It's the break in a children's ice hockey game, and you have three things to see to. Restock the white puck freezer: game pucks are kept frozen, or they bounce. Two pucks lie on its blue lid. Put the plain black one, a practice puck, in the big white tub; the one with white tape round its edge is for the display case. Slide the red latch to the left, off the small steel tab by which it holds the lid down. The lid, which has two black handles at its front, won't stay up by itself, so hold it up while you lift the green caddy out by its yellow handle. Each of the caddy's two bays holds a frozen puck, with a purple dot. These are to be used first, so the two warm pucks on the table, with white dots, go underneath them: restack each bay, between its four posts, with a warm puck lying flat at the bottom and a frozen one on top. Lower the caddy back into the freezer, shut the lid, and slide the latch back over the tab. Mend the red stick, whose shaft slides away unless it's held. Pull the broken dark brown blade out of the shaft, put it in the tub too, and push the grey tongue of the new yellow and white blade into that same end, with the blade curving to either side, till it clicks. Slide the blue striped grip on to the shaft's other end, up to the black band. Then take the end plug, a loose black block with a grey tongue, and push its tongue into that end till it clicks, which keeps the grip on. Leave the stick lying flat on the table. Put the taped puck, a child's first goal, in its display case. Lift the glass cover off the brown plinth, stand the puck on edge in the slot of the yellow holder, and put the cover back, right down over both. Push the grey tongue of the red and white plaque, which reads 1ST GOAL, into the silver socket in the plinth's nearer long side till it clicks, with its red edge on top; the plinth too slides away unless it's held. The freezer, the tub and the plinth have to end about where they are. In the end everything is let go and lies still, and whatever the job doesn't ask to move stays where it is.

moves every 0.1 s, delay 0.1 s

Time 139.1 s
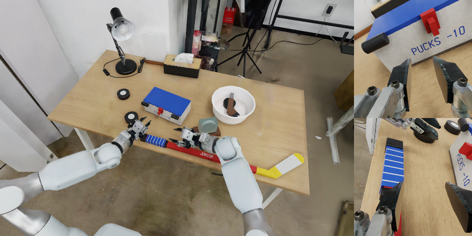C552 R493719397427542554537458583046e567687269 L465717421547530583578531445025e355675310

R507499507514505490500 L516495505492503483500
R506499507514505490500 L515496505491502483500
R506500507514506489500 L515496505491502483500
R505500507514505489500 L509496504495502490500e495512512
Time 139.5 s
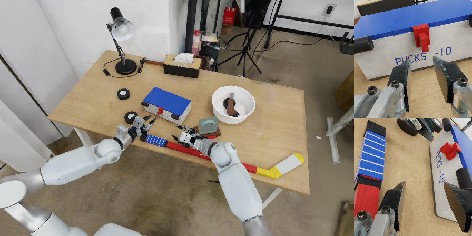C552 R496717402440539570535433566046e567684264 L472715423557527577580503440025e353680315

R505500506514505489500e501499491 L502499502498501497500e496507506
R507501507513505489500 L500499501
R506499507513505490500
R506498508514505489500
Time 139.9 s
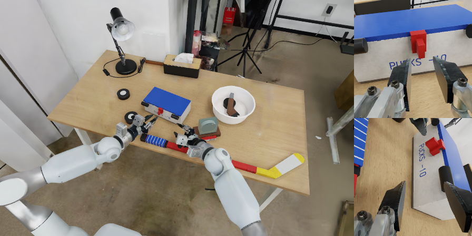C552 R499715405450532581528418550046e567683261 L472715424558527577580502439025e353682316

R506502507514505489500
R504502506512505490500
R504503505510504491500
R503502505509503493500
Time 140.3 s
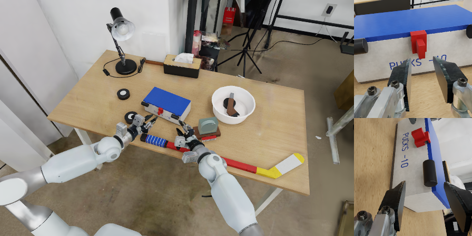C552 R501714409460522589519407531046e566682260 L472715424558527577579502439024e353682317

R504503505508503493500
R504503505508504493500
R504502506508504493500
R502504503505502495500
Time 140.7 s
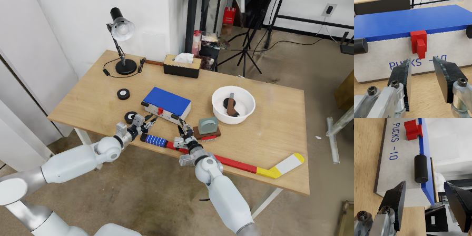C552 R503712411466513593511402518046e565681260 L472715424558527577579502439024e353682317

R501505501
R502505500
R502504501
R502504501
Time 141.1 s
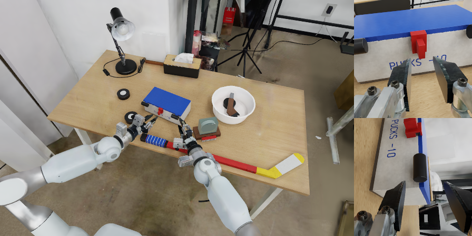C552 R503713411467513593509402517046e564680261 L472715424558527577579502439024e352682317

R501503500
hold
hold
hold
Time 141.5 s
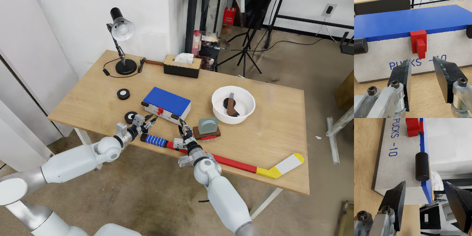C552 R504714411467513594509402517046e564680261 L472715424558527577579502439024e354682318

hold
L507503510
L513506520
L510507522
L503504520
L495501515
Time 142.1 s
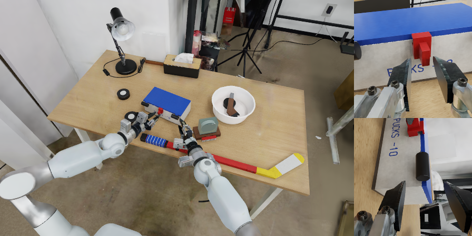C552 R503714411467513594509402517046e564680261 L475717431558527577579501439024e357682321

L489501510
L484500509
L483500509
R497501510 L485493494
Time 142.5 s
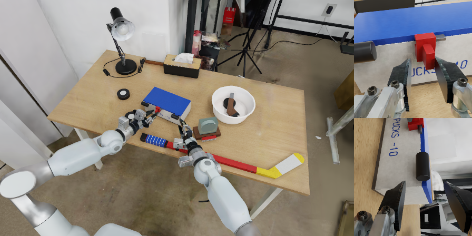C552 R503714412467513594509402517046e563680263 L470717434559527576579501439025e355683320

R493503519 L487488479500499501500
R492504522 L496479477495496504509
R493502518 L504477482492495506509e511482488
R495501515 L509471488494495506507e516482493
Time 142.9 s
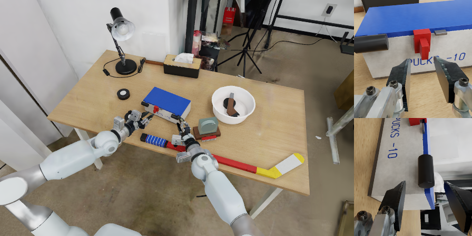C552 R501716419467513594509402517046e561680268 L468713427554536576582500443031e354681316

R497500509 L504481495497497503500
R498499504500500501460 L504484497498498502500
R499498501500500501460 L502488497496497503500
R499499500500500500466 L505484496497497503500
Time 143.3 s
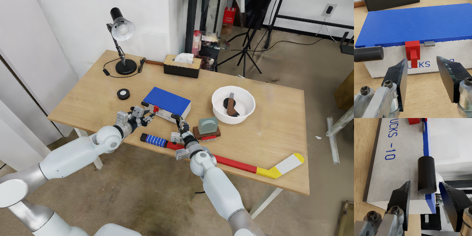C552 R500715421467513594509402517021e560680271 L470708425548544576584500446033e358676315

R499501500500500500481 L503485498498497502500
R499501500500500500481 L502488499498498502500
R500500500500500500481 L502489498498498502500
L502489498498498502500e507497502
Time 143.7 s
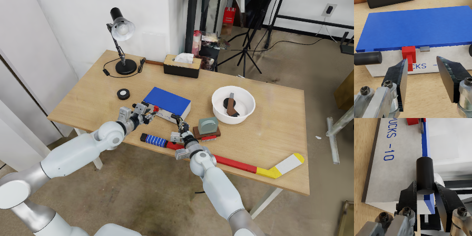C552 R500715421468513594509402517021e560680271 L471703424544549575586500449033e363673314

L503490498498498502500e507498503
L503494499
L501497500
hold
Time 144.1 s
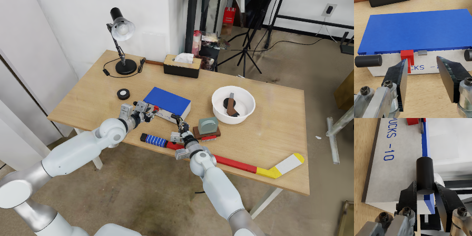C552 R500715421468513594509402517021e560680271 L471701423543550575587500450033e365672314

hold
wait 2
R500494500499500500490
R500488501
R500481501499500501490
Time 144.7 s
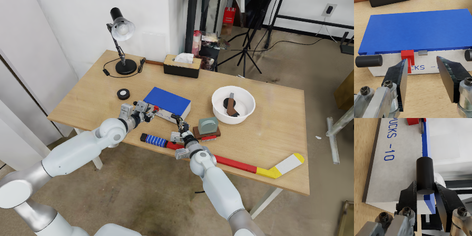C552 R500715421468515593509402519021e559679270 L471701424543550575587500450033e365672314

R501476502
R502470505499500501490
R504466507498500501490
R506462512499500501490
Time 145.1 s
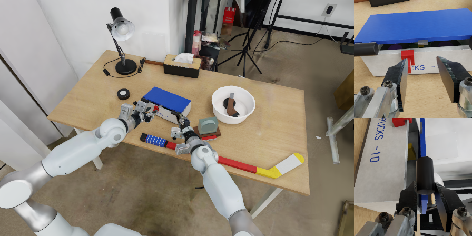C552 R501706422467517593511403522021e558677270 L471701424543550575587500450033e365672314

R508464515499500502490
R510466519498501502490
R511468521498501502490
R513471524498501501490
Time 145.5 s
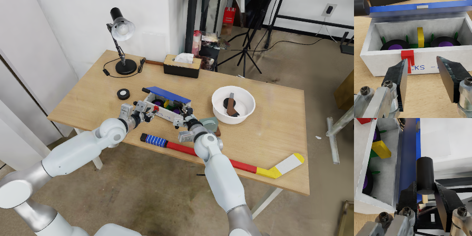C552 R505693429468520593513404525021e554676273 L471701423543550575587500450033e365672314

R514475526498500501490
R512481523498500501490
R509487518
R507491514
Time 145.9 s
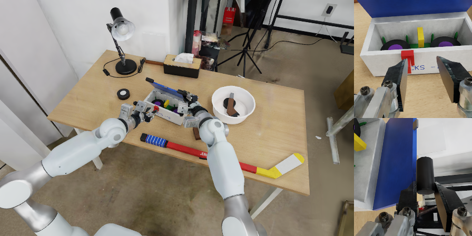C552 R509686437468522592515405528021e550676280 L471701423543550575587500450033e365672314

R506493511500501501490
R504496509
R503497508
R503498507499500500490
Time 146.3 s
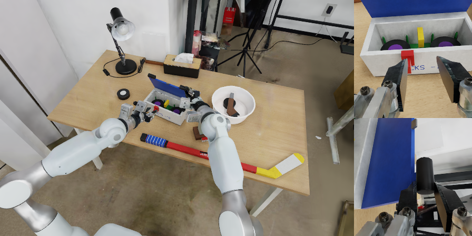C552 R512684441468522592516405528021e549677283 L471701423543550575587500450033e365672314

R502499507
R503499507
R502500506e501506508
R500500503
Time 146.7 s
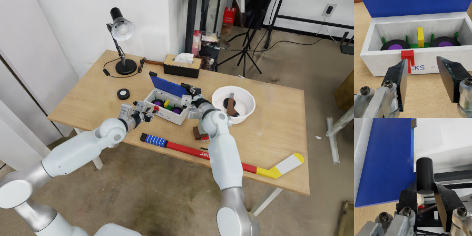C552 R513683444469523592515405529021e548678286 L471701423543550575587500450033e365672314

hold
R498501500
R498501500
R498501500
R498501500
R498501500
R499501500
R499501500
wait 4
L508505512499500501500
L516509524498500502500
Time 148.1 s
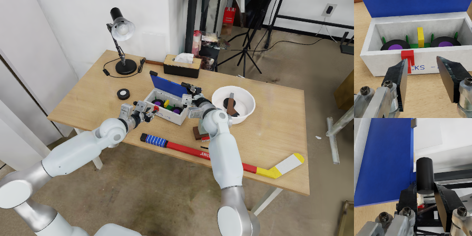C552 R513683444469523592516406529021e548679287 L472701425542551575587501450033e367672316

L519513529497500502500
L518513530
L518514530498499500500e523510527
L517516528498500501500e523512527
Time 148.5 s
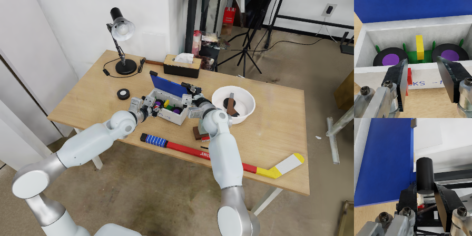C552 R513683444469523592516406529021e548679287 L480706436541554574587502451033e377672323

L514517525498500500493
L510516520499500499493
L507515516500500500494
L506512512
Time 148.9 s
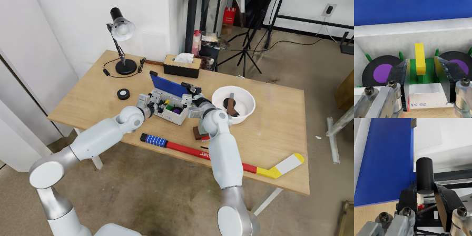C552 R513683444469523592516406529021e548679287 L485712444541555573587502450027e383676330

L505510509
L504509508e503508510
L503508508e502508510
L503508506
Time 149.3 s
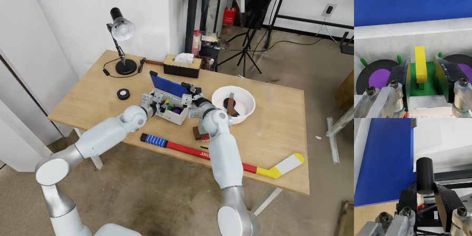C552 R513683444469523592516406529021e548679287 L487715447541555573587502450026e386678333

L501506507
L503506506
L504506505
L503504503499500499474
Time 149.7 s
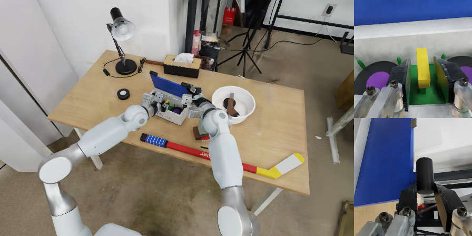C552 R513683444469523592516406529021e548679287 L487717449541555573587502450026e387679335

L501503502499500500474
L501502501500500500484
L501502500500500500489
L501502500500500500489
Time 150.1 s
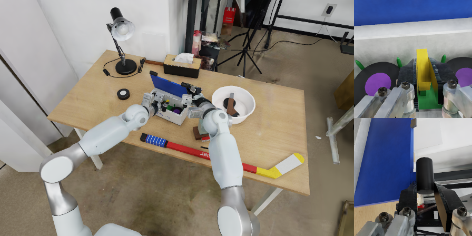C552 R513683444469523592516406529021e548679287 L487717450541555573587501451012e387679335

L500502500500500500489
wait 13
L500494499
L500486499
L499471499502500499490
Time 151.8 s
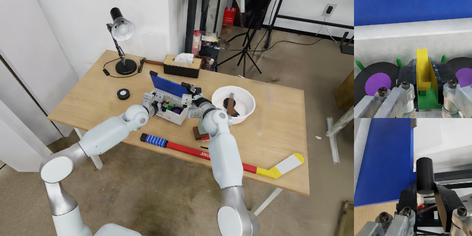C552 R513683444468523592516406529021e548679287 L487717450540556573587502451012e387679335

L499456498505500497490
L498446497507500496490
L498447497507500496490
L497449497505500496490
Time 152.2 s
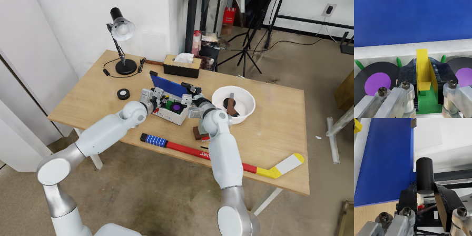C552 R513683444468523592516406529021e548679287 L487702448542550576587503450012e387676332

L497448498505500497490
L487458491503500498490
L476470484
L471480483
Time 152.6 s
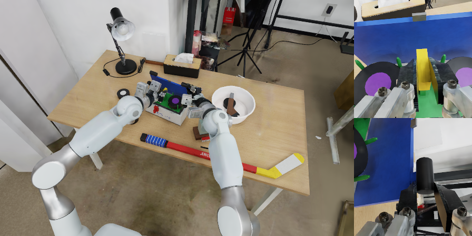C552 R513683444468523592516406529021e548679287 L482689445543547577587502450012e383674328

L468487489
L466494493
L461495497
L475494498
